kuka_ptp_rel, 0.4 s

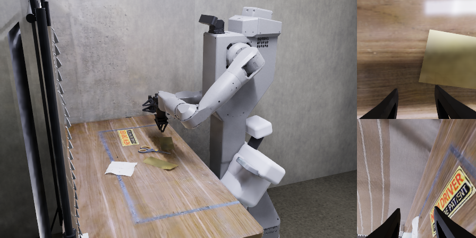R joints 36 -16 -24 114 -99 -23 8, 421 -418 141, 98 18 -6, -2 -25 -97, 39. L joints 52 8 -90 -93 -38 -7 86, 365 -203 53, -1 -1 -100, 4 100 -1, 41. Camera 957 1766 874, -32 -88 -34, -94 34 0

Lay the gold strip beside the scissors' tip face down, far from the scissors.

R: GRIP(40.2)
L: PTP_REL {A1 2.68, A2 0.05, A3 -3.32, A4 -1.17, A5 1.74, A6 -2.12, A7 -1.08}
L: GRIP(42.4)
